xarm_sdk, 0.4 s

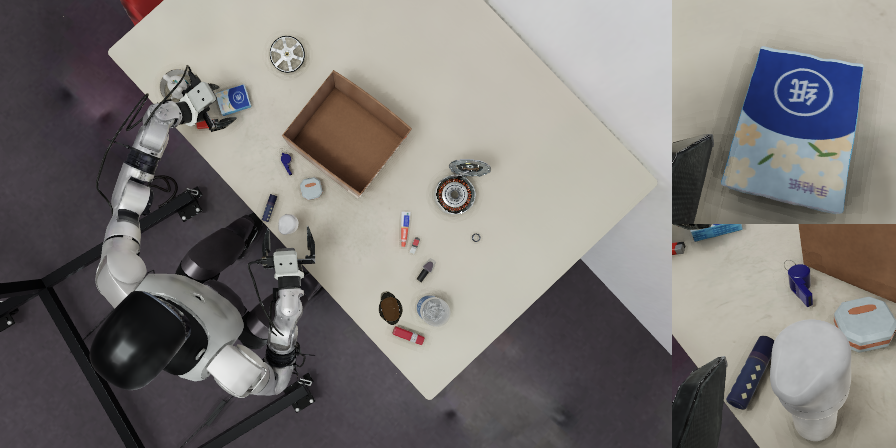R 257 -45 108, 74 62 -27, 64 -77 -3, 82. L 407 271 40, 69 -31 -65, -42 -91 -1, 82. Camera 295 -150 1186, 4 3 -100, 60 -80 0
right.set_servo_cartesian([257.3, -44.7, 108.4, -173.7, -74.5, 33.4])
right.set_gripper_position(850)
left.set_servo_cartesian([407.3, 270.7, 39.7, -178.8, -49.4, -25.7])
left.set_gripper_position(850)

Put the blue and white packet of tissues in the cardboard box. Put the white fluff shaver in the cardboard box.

right.set_servo_cartesian([264.0, -36.4, 88.0, -175.7, -72.3, 34.1])
left.set_servo_cartesian([413.5, 274.5, 23.7, -177.9, -48.8, -25.6])
